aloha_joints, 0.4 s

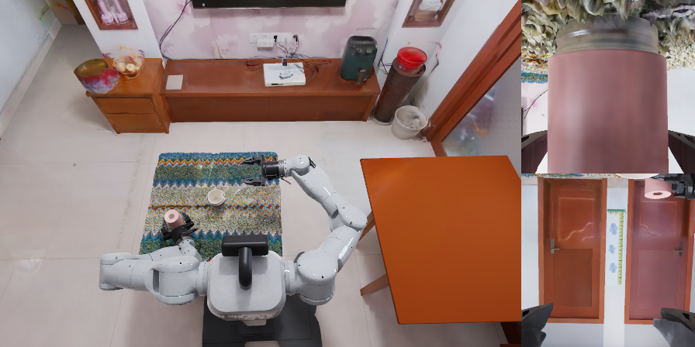R joints -32 -52 23 -73 -120 3 -59, 482 34 294, 0 99 -12, -100 0 0, 77. L joints 64 -24 3 -106 128 43 -83, 363 385 68, 84 49 -24, -51 86 0, 78. Camera -163 -47 1362, 51 0 -86, -1 -100 -1
[1.110, -0.420, 0.047, -1.853, 2.234, 0.758, -1.444, 0.99, -0.554, -0.916, 0.394, -1.275, -2.090, 0.057, -1.028, 0.98]

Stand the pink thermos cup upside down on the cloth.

[1.367, -0.400, -0.145, -1.995, 2.422, 0.677, -1.561, 1.00, -0.554, -0.916, 0.394, -1.275, -2.090, 0.057, -1.028, 1.00]
